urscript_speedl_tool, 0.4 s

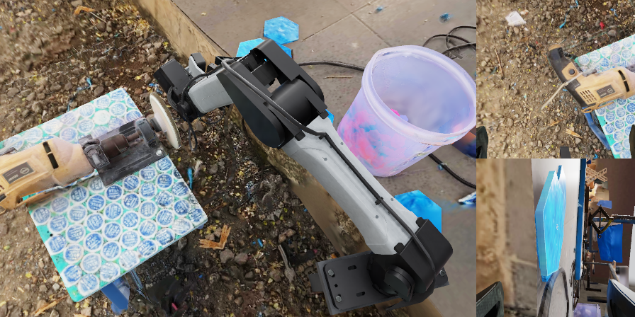R 73 679 509, 64 22 74, 9 -97 22, 71. L -376 255 119, -9 89 45, 98 -1 22, 98. Camera 553, 10 92 38, 99 -11 0

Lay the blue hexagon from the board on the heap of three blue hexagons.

speedl(in_tool([0.002, -0.001, 0.003, 0.01, 0.01, 0.01]), a=5) # right
rq_move(68) # right
speedl(in_tool([0.000, 0.000, 0.000, 0.00, 0.00, 0.00]), a=5) # left
rq_move(0) # left
